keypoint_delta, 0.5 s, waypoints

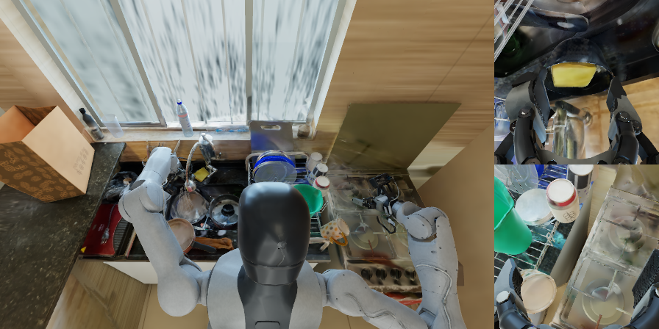R 488 805 477, -33 56 76, 92 1 40, 121. L -332 982 687, 16 96 24, -85 1 52, 61. Camera 1246, 0 78 62, 100 0 0

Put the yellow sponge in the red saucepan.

L501514513517496520531486503
